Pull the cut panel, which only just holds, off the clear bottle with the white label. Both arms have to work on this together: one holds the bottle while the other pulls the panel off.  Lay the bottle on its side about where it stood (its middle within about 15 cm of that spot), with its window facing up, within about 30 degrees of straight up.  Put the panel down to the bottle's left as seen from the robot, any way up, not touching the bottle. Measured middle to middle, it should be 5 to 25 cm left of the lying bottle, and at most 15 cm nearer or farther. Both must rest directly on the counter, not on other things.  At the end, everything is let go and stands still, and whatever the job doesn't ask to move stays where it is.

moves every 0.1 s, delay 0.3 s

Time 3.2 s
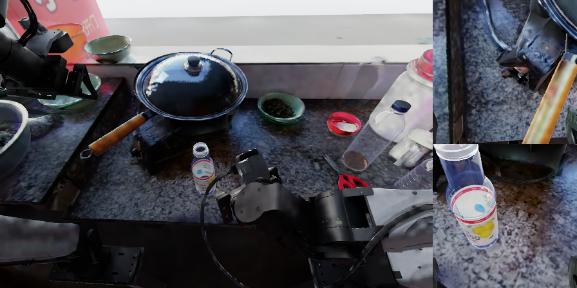C549 R508603307461549578589498545098 L417563341506589546600497492098

R490498500505500503500
R491499499505500502500
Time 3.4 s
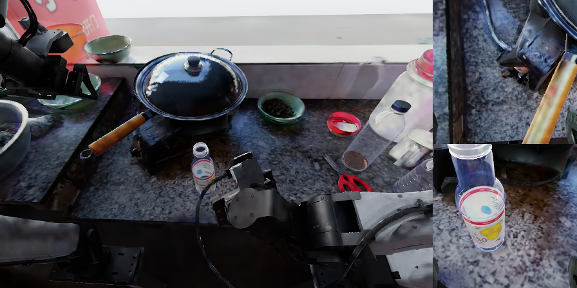C549 R506604307460547579589498546098 L417563341506589546600497492098

R492498499504500502500
R493498499504500501500
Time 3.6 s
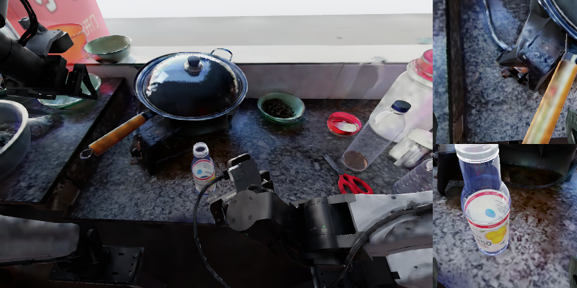C549 R504604307459546579588499547098 L417563341506589546600497492098

R493498499504500501500
R495498500504501501500
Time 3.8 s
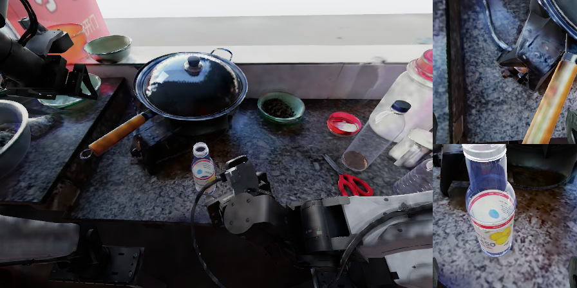C549 R503605306458544579588499548098 L417563341506589546600497492098

R497497500503501501500
R499496501503501501500
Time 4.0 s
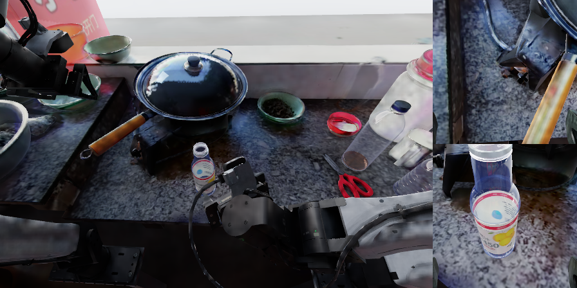C549 R502605306457544579588499548098 L417563341506589546600497492098

R500496501503501501500
R500497501
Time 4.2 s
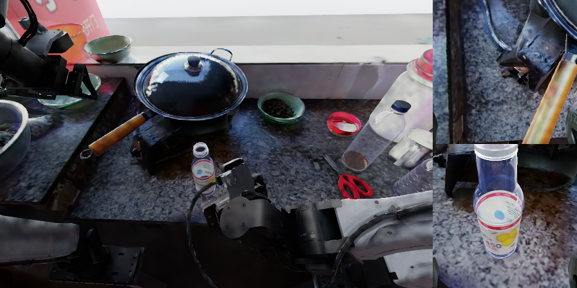C549 R501605306457543579587498549098 L417563341506589546600497492098

R500497501
R500497501
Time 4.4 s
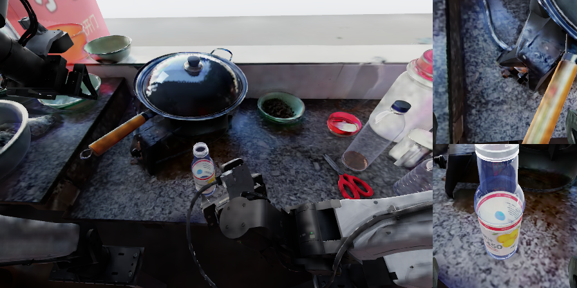C549 R500605306457543579587498549098 L417563341506589546600497492098

R501497501
R501497501
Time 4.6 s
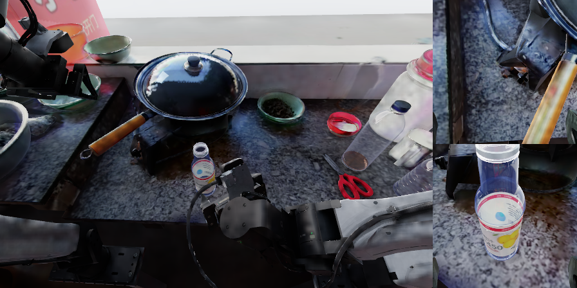C549 R500605306456542579587499549098 L417563341506589546600497492098

R501498501
R501498501
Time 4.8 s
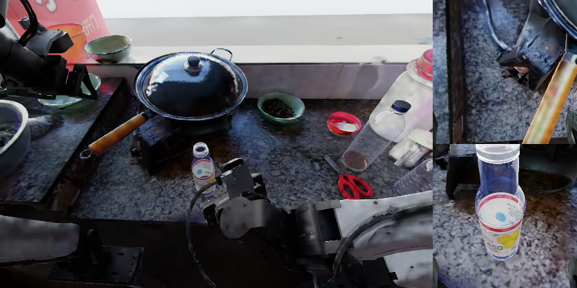C549 R500605306456542579587499549098 L417563341506589546600497492098

R501498501
R501498501
R501498501
R501498500
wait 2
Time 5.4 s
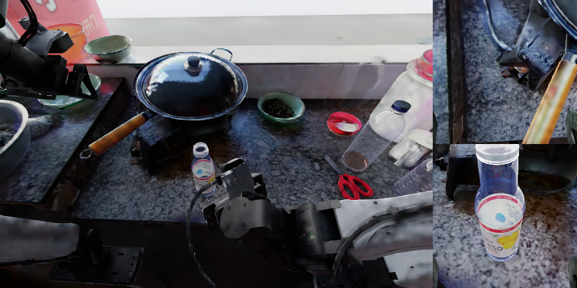C549 R500605306456542580587499549098 L417563341506589546600497492098

hold
hold
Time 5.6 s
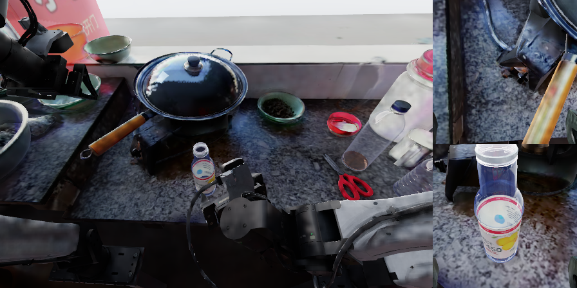C549 R500604306457541580588498548098 L417563341506589546600497492098

R497502503
R495502506
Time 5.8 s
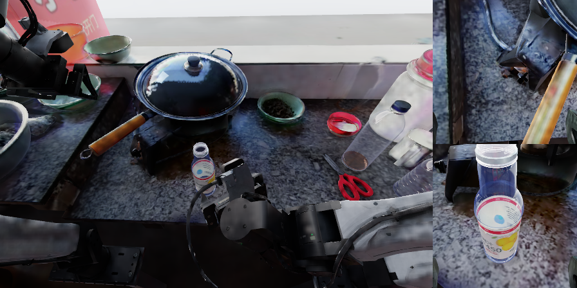C549 R500604306457540581588498548098 L417563341506589546600497492098

R488504514500498500500
R482504521
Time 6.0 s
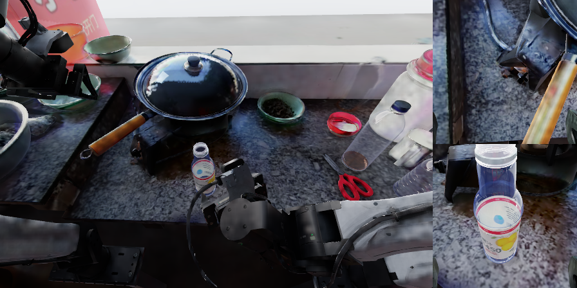C549 R500604306457540581588498548098 L417563341506589546600497492098

R476504527499496502500
R469502528499495503500
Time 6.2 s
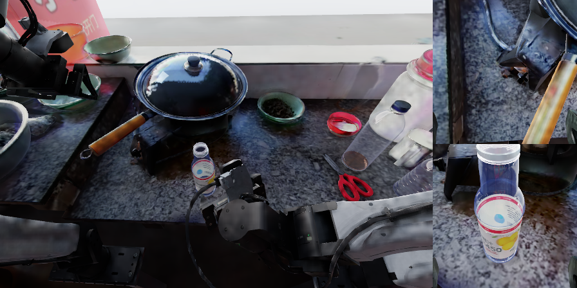C549 R500606306457540581588496548098 L417563341506589546600497492098

R465495527499494505500
R464492526500494507500
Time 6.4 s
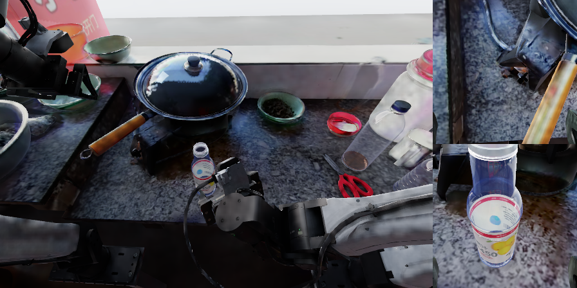C549 R499609310459542581588494547098 L417563341506589546600497492098

R469492523500494507500
R474494520500495506500
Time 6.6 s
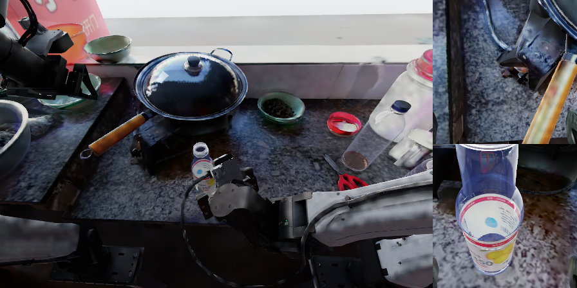C549 R498611314460543581588493547098 L417563341506589546600497492098

R478493516500496505500
R480492513500496505500
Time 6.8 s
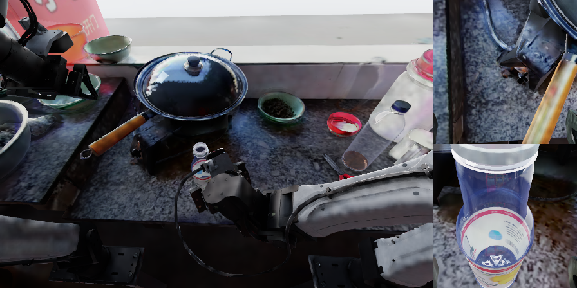C549 R493612319459543580587494548098 L417563341506589546600497492098

R483491510500497505500
R486491509500497505500
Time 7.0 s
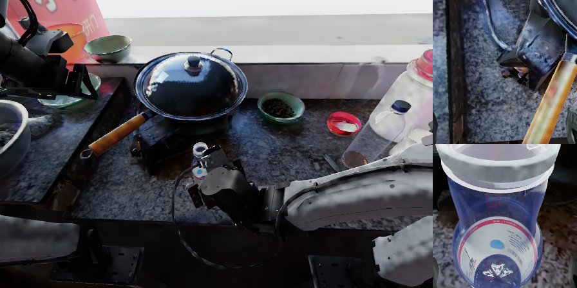C549 R491613322458543580587494549098 L417563341506589546600497492098

R491492504500498504500
R495492501500499504500
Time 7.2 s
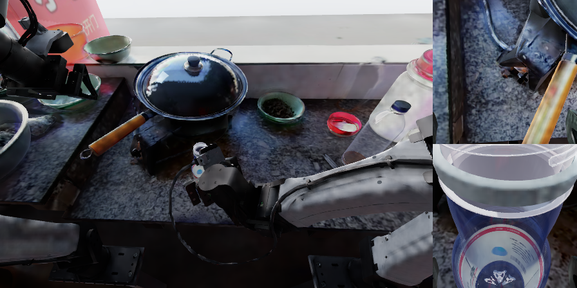C549 R489614323457543580586494550098 L417563341506589546600497492098

R496492500499499504500
R496493501499500504500
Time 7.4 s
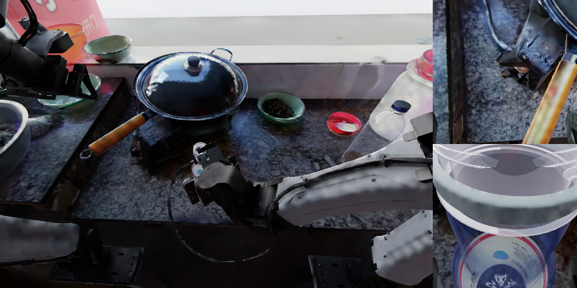C549 R488614324456542579586495550098 L417563341506589546600497492098

R497493502499500503500
R497493502499500503500
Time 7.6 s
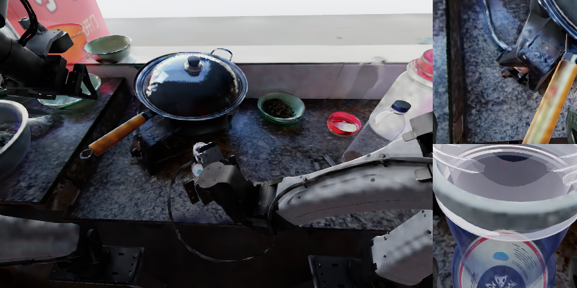C549 R488614324456542579586495550098 L417563341506589546600497492098

R497493502499500503494
R497493502499500503494
R497493502499500503488
R497493502499500503488
R496493501499500503488
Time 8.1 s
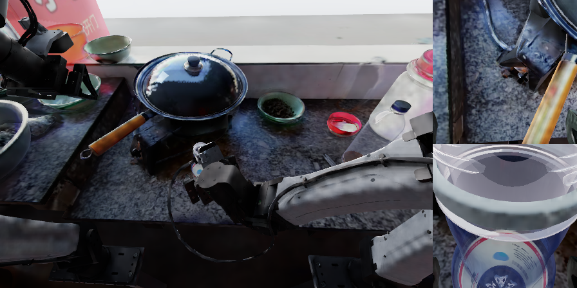C549 R488614325456542579586495550095 L417563341506589546600497492098

R496493501500499503488
R496493500500499503488
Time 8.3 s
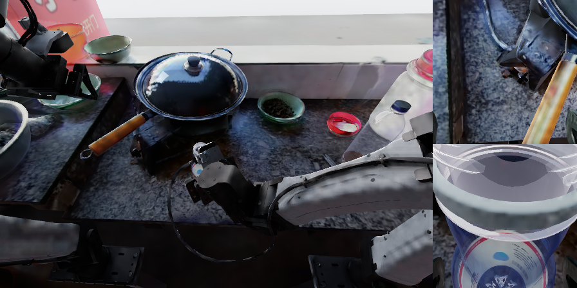C549 R488614324456542579586495550086 L417563341506589546600497492098

R497494500500499502488
R497494500500499502488
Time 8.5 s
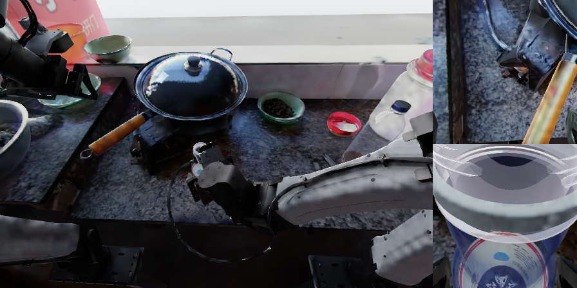C549 R488613325456542579586495550077 L417563341506589546600497492098

R497494500500499502488
R497494500500499502488
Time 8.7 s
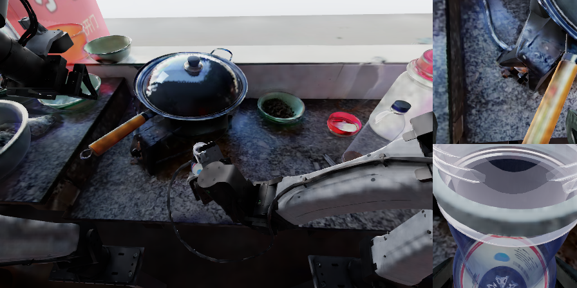C549 R488613325456542579586496550068 L417563341506589546600497492098

R497494500500499502494
R497494500500499502494
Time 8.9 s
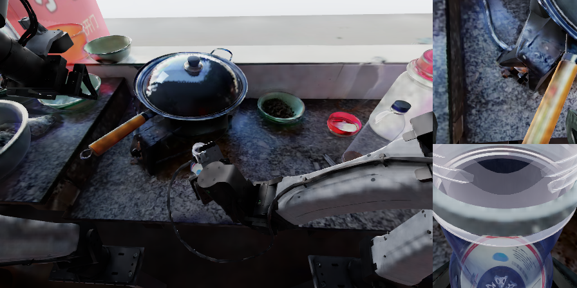C549 R488613325456542579586496550064 L417563341506589546600497492098

R499489501498500503494
R501485502497502503504
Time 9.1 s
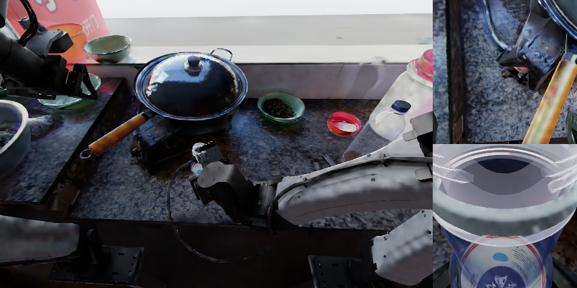C549 R488613324456542579586496550064 L417563341506589546600497492098

R505484503493505503500
R509487503489507503500
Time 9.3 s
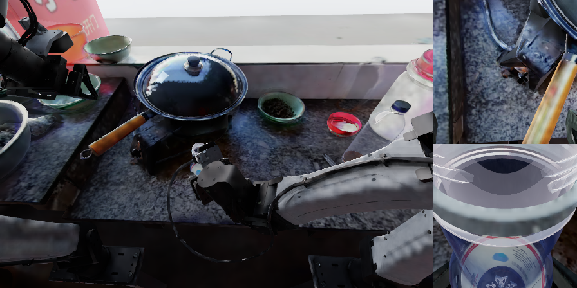C549 R488613324455542579586496551064 L417563341506589546600497492098

R514494503483510502500
R518500502479512502500
